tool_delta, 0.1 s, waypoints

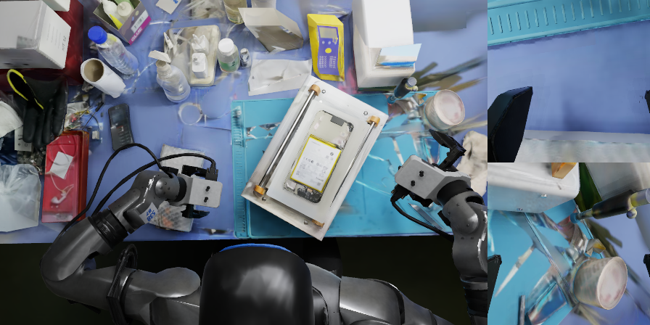R 256 692 90, -22 69 69, 46 -56 69, 82. L -142 807 18, 44 90 -8, -16 -2 -99, 69. Camera 847, -8 99 11, 100 8 0

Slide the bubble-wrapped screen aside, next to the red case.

R501500500500501499500 L452510504501481495501
